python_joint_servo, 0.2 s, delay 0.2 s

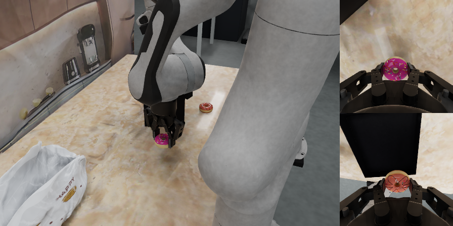R joints -16 -20 9 -147 -4 107 -63, 316 -283 231, -35 -8 -93, 22 -98 0, 48. L joints -17 -6 -26 -164 -7 158 25, 268 -16 82, 0 0 -100, -96 29 0, 48. Camera -3 623 631, 31 -78 -55, -93 -37 0
right.servo_j([-0.276, -0.350, 0.162, -2.574, -0.074, 1.874, -1.101])
right.gripper.move(0.048)
left.servo_j([-0.299, -0.105, -0.462, -2.855, -0.121, 2.759, 0.433])
left.gripper.move(0.048)

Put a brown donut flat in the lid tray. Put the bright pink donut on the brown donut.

right.servo_j([-0.244, -0.205, 0.209, -2.496, -0.057, 1.929, -1.018])
left.gripper.move(0.049)
